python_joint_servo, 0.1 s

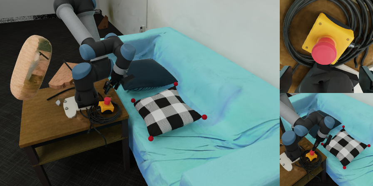R joints -255 -113 137 -93 -103 -12, 127 -172 275, -31 27 -91, -85 -52 13, 74. Camera -90 -1119 932, 32 75 -58, 92 -39 0
arm.servo_j([-4.446, -1.979, 2.392, -1.626, -1.803, -0.212])
arm.gripper.move(0.074)

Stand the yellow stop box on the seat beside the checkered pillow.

arm.servo_j([-4.384, -1.955, 2.484, -1.744, -1.864, -0.131])
